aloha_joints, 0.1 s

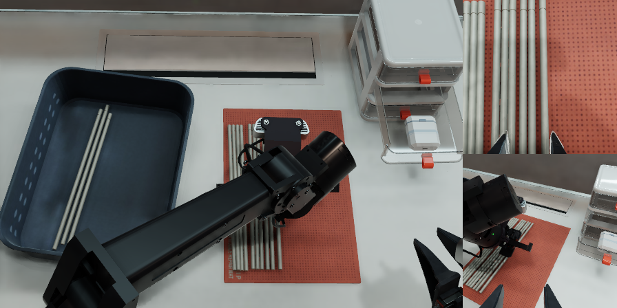R joints -18 29 30 -24 -40 -16, 247 -263 220, 85 40 -33, 42 -91 -1, 27. L joints -52 149 136 -56 -27 -47, 416 -106 28, 51 2 -86, 1 -100 -2, 29. Camera 4 0 861, 49 -5 -87, -2 -100 5
[-0.910, 2.605, 2.379, -0.975, -0.463, -0.814, 0.33, -0.308, 0.508, 0.527, -0.422, -0.702, -0.274, 0.31]

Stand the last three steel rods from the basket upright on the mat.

[-0.910, 2.615, 2.379, -0.986, -0.455, -0.818, 0.36, -0.308, 0.508, 0.527, -0.422, -0.702, -0.274, 0.32]
